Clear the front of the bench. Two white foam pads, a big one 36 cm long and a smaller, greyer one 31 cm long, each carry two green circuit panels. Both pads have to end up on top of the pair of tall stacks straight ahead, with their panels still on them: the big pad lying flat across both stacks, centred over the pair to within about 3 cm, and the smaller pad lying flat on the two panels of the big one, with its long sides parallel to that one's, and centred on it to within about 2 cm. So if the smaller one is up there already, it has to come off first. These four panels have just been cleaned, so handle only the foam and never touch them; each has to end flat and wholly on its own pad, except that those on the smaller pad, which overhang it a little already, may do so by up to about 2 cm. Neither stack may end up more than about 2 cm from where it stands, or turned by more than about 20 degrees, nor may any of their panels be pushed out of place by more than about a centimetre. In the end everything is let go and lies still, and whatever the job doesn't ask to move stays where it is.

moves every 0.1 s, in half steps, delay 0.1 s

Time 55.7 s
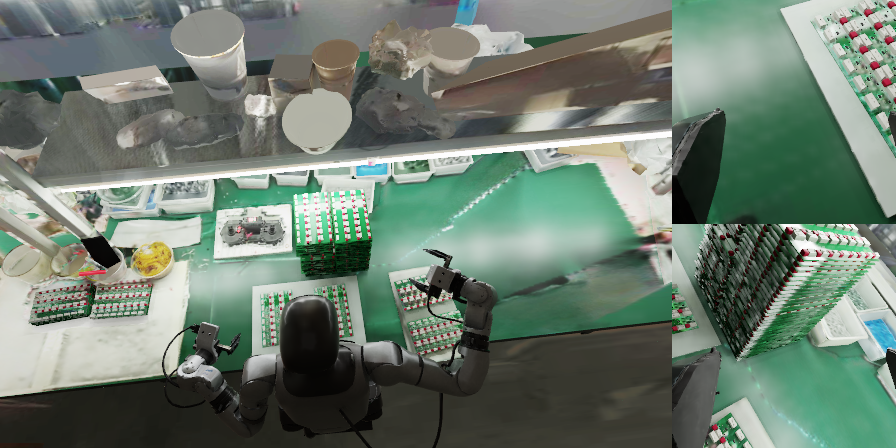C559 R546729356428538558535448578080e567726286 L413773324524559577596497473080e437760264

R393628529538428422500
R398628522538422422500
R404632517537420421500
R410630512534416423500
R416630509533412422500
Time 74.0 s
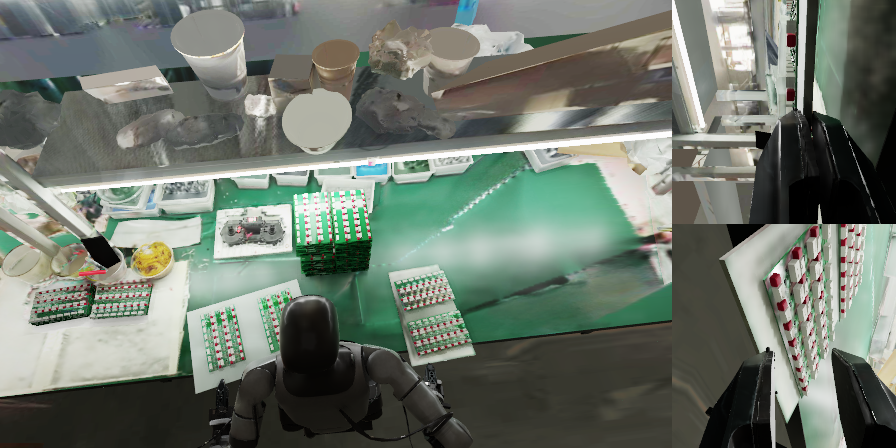C559 R561785299512550586508414550027e554716254 L410781291483501599501600499004e439740243

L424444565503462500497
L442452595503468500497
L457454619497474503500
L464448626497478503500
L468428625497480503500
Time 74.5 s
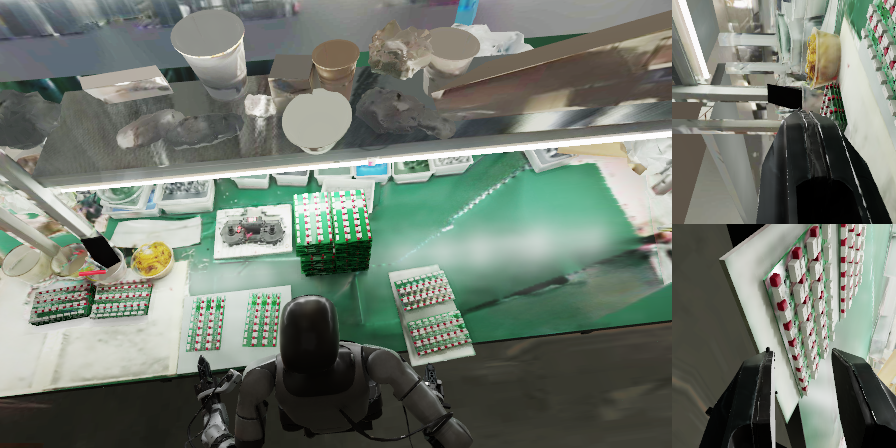C559 R561785299512550586508414550027e554716254 L397770309460499592501600501000e442741242

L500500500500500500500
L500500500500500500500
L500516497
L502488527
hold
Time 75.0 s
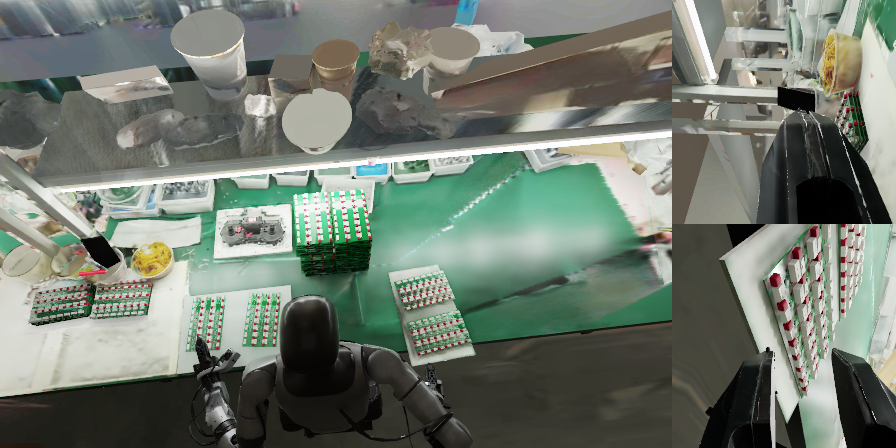C559 R561785299512550586508414550027e554716254 L395765318457497590501600503000e442745245

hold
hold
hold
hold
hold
